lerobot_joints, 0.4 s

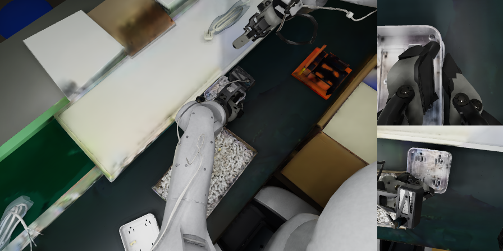R joints -15 -22 32 -120 -12 44 78, 439 -256 306, 46 11 -88, 10 -99 -7, 120. L joints 40 -93 -22 -57 61 -37 -23, 371 -214 77, -2 -79 -61, -100 3 0, 2. Camera 254 143 767, 24 -25 -94, -72 -69 0
{"right_j1.pos": -14.8, "right_j2.pos": -22.5, "right_j3.pos": 32.3, "right_j4.pos": -120.0, "right_j5.pos": -11.8, "right_j6.pos": 44.0, "right_j7.pos": 77.9, "right_grip.pos": 99, "left_j1.pos": 39.5, "left_j2.pos": -92.6, "left_j3.pos": -22.4, "left_j4.pos": -57.4, "left_j5.pos": 61.0, "left_j6.pos": -37.0, "left_j7.pos": -23.4, "left_grip.pos": 2}

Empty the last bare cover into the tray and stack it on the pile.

{"right_j1.pos": -14.8, "right_j2.pos": -22.5, "right_j3.pos": 32.3, "right_j4.pos": -120.0, "right_j5.pos": -11.8, "right_j6.pos": 44.0, "right_j7.pos": 77.9, "right_grip.pos": 100, "left_j1.pos": 39.5, "left_j2.pos": -90.4, "left_j3.pos": -23.8, "left_j4.pos": -63.9, "left_j5.pos": 57.5, "left_j6.pos": -36.4, "left_j7.pos": -29.4, "left_grip.pos": 12}
